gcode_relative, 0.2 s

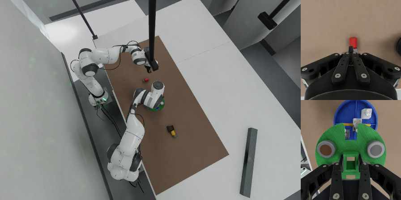R 463 -27 300, -3 0 -100, 100 -7 -3, 33. L 561 333 176, -1 0 -100, -13 -99 0, 0. Camera 273 -331 1453, 13 28 -95, 91 -42 0

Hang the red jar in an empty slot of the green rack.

T1 G91 G1 X2.2 Y19.0 Z4.9 A0.1 B-0.4 C0.2 S0.0
T2 G91 G1 X0.0 Y0.0 Z0.0 A0.0 B0.0 C0.0 S0.0
